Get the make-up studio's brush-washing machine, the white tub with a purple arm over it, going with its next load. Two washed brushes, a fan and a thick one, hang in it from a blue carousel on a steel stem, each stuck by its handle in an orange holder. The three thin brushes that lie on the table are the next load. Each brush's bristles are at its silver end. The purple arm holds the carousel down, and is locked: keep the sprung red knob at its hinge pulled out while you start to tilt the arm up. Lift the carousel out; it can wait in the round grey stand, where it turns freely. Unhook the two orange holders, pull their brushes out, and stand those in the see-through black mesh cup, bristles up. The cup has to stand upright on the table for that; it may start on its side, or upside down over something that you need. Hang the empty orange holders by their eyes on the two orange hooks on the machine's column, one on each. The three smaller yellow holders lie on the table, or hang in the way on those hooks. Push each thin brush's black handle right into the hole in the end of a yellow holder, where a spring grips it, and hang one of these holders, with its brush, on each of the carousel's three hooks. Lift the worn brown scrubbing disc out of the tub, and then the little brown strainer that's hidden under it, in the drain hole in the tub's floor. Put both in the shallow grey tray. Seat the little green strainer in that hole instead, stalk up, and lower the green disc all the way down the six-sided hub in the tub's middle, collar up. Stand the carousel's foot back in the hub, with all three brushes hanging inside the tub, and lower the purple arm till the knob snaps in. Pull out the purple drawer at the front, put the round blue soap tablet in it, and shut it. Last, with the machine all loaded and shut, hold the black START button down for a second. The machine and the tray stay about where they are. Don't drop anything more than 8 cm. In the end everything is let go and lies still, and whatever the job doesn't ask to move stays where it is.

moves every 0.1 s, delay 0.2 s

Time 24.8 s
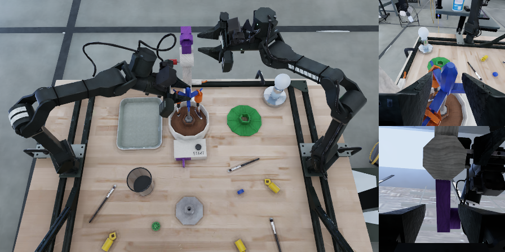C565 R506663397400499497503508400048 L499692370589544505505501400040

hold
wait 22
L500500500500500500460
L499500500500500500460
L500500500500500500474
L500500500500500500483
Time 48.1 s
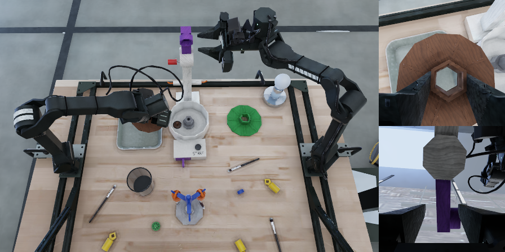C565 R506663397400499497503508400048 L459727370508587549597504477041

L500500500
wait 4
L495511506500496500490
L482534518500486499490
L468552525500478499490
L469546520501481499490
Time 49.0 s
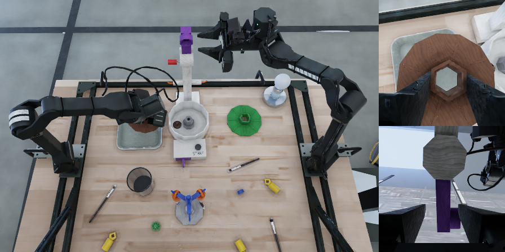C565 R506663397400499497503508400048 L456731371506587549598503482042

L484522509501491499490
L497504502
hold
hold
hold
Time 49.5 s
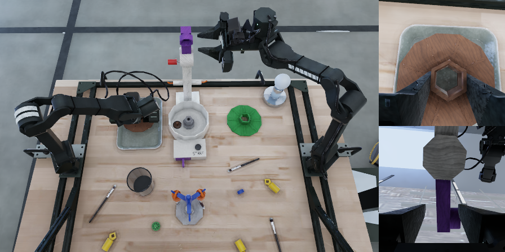C565 R506663397400499497503508400048 L447744377497586551600501503042

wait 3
L500502500
L500504499
L500505500
L500506500
L500506500
L500506500
L500505500
L500505500
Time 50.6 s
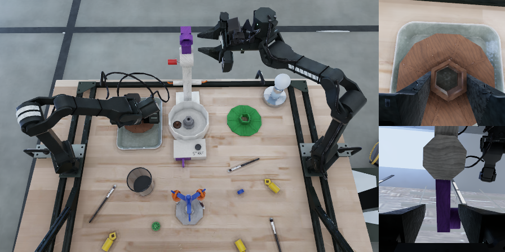C565 R506663397400499497503508400048 L447746377498586551600501503042

L500505500
L500504500
L500503500
L499504500
L499506499
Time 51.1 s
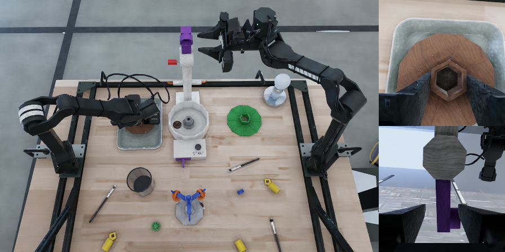C565 R506663397400499497503508400048 L447749377498586551600501503042

L500505500
L500506500
L500505500
L500506499
L500505500
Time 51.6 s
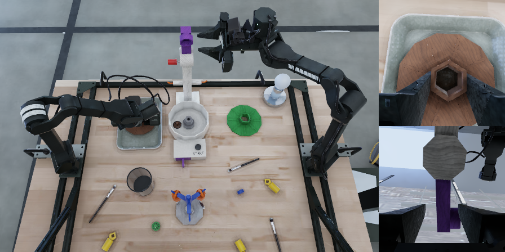C565 R506663397400499497503508400048 L447751377498586551600501503042

L500505500
L499505500
L500500500
L500500500500500500490
L500500500
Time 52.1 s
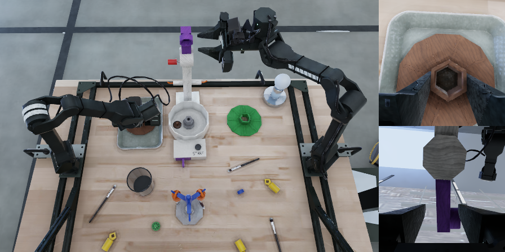C565 R506663397400499497503508400048 L447752378498586551600500503042

hold
hold
hold
L499501500500500500514
L499501500500500500514
L499500499500500500512
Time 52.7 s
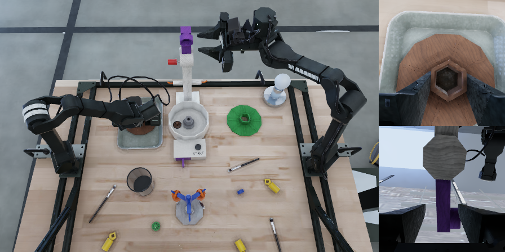C565 R506663397400499497503508400048 L447752378498586551600500503042

L501499500
hold
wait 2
L500488500
L500476500
L500461500
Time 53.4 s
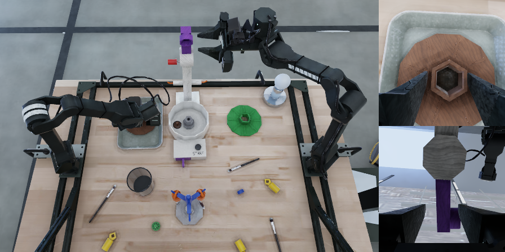C565 R506663397400499497503508400048 L447751378499586551600500503054

L500454500
L501457500
L499465500
L500481501
L499493500
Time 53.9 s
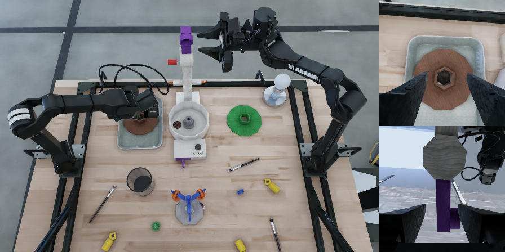C565 R506663397400499497503508400048 L447733378498586551600501503054

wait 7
L501501500499501501500
L504500500498504502500
L509499499497508503500
L513499499496512505500
L517500498495516507500
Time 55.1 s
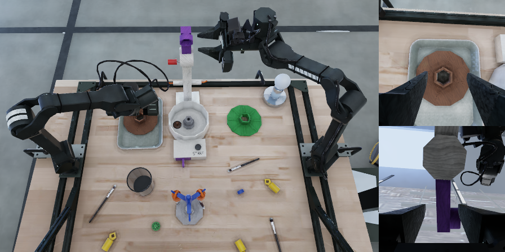C565 R506663397400499497503508400048 L448730378499587550600502499054

L520500497494519507500
L522499496493522508500
L524500496492524508500
L526500495492526508500
L527501495492528507500
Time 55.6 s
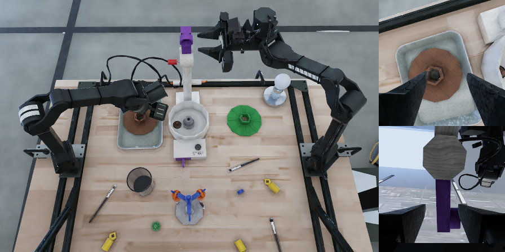C565 R506663397400499497503508400048 L457729376502592540594512468054

L527501494492529507500
L527502493491530506500
L526502493492530505500
L525502493492529504500
L524502493493528503500
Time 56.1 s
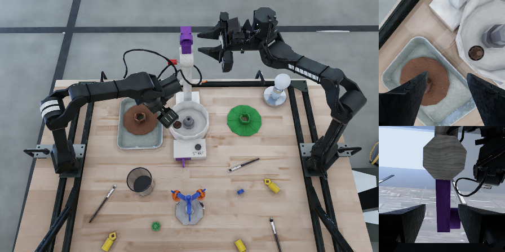C565 R506663397400499497503508400048 L470730374506597524565514426054

L523503493493527502500
L520503493494525501500
L518502494495522500500
L515503494496519500500
L512502495497516500500
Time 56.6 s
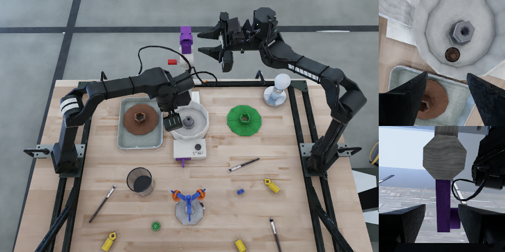C565 R506663397400499497503508400048 L481732371509599508524506403054

L508502497497511500500
L505501498498506499500
L502500499
hold
hold
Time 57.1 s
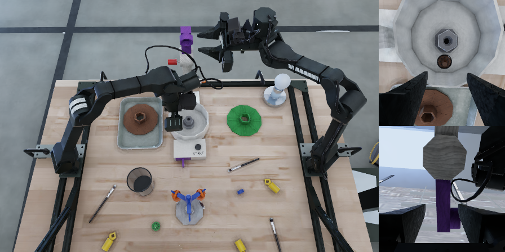C565 R506663397400499497503508400048 L485733369511599501504501400054

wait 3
L501501500500496502500
L501503501498486506500
L501505502498477509500
L499504502499479508500
L499502501500490504500
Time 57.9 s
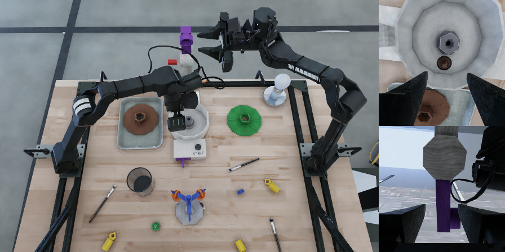C565 R506663397400499497503508400048 L486733369506600501516500401054

hold
hold
hold
hold
L500506500500500501466
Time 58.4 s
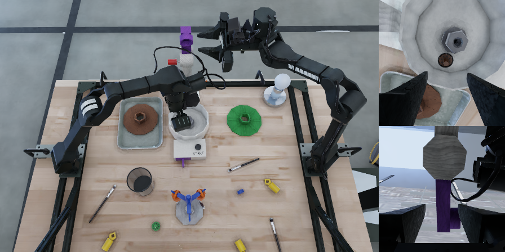C565 R506663397400499497503508400048 L486734370501600501529501404054

L500512499500500501466
L500514499500500500478
L500509500
L500507499
L500507500
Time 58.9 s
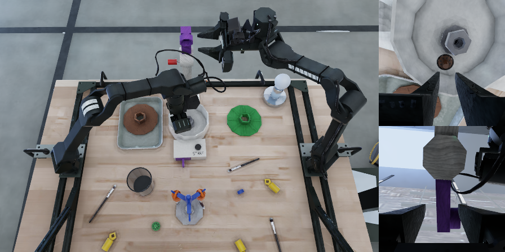C565 R506663397400499497503508400048 L486738369500600501529501404021

L500509500
L500509500
L500508500
L500507500
L500506500
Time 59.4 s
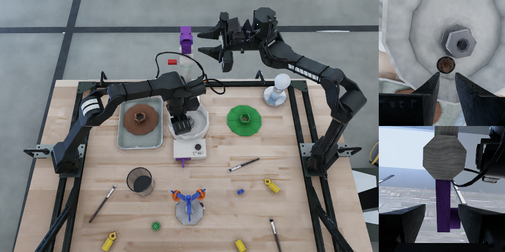C565 R506663397400499497503508400048 L485742369501600501529501404021

L500506500
L499505499
L500505500
L500505500
L500505500
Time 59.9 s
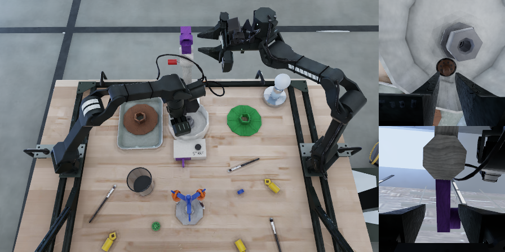C565 R506663397400499497503508400048 L485745369500600501529501404021

L500505500
L500505500
L500505500
L500505500
L500505500
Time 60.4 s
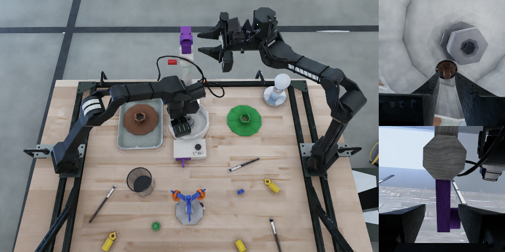C565 R506663397400499497503508400048 L485747369501600501529501404021

L499505500
L499503500
hold
hold
hold
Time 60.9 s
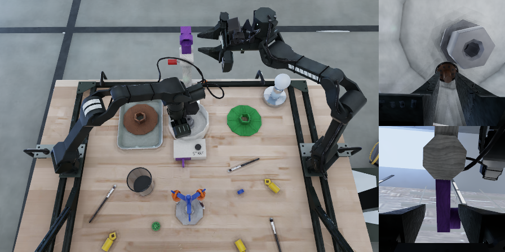C565 R506663397400499497503508400048 L485749369501600501529501404021

hold
L500500500500500500480
L501500499500500500480
L500500500500500500491
L500500500500500500492
L500500500499500500492
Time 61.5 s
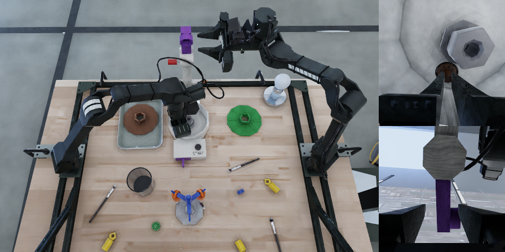C565 R506663397400499497503508400048 L485749369501600501529501404009

L500500500500500500492
L500490500
L499479500
L500465500501500498492
L500456500501500496492
L500451500503500493492
L499450499504500491492
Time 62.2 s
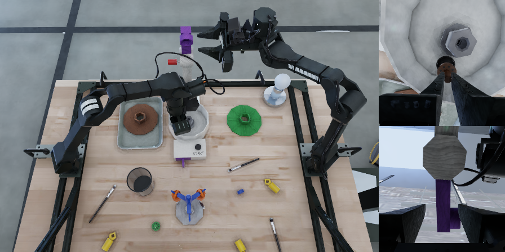C565 R506663397400499497503508400048 L485739369502600501529501404009

L499451500505500489492
L499452500505500488492
L500460500504500490492
L500468499503500492492
L500483499502500496492
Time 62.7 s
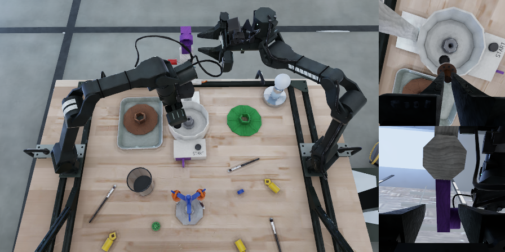C565 R506663397400499497503508400048 L486715369519598509529503404009

L500494500
hold
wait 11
L499502499
L496508498499500501492
L490518494498500504492
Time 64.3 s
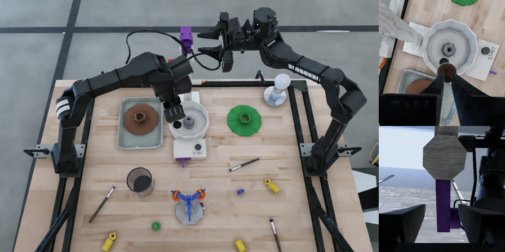C565 R506663397400499497503508400048 L486709369524597511529503404009

L485527489497500506492
L481533486497500507492
L476537484497501507492
L471539482497501508492
L468540480496501508492
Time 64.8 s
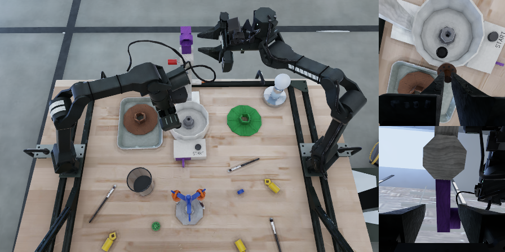C565 R506663397400499497503508400048 L479720364516598507529502404009

L466538480497500508492
L466534482497500507492
L470528485498500506492
L477521488498501505492
L485514493499500503492
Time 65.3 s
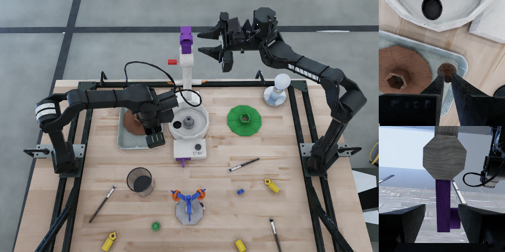C565 R506663397400499497503508400048 L463738355503600502528501404009

L494505497
L498501499
hold
hold
hold
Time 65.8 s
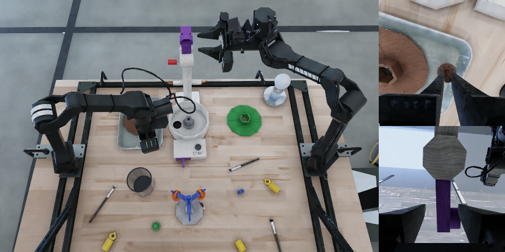C565 R506663397400499497503508400048 L458742352500600500528500404009

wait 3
L500502500
L500506501
L500507501
L500506501
L500505500
L501505500
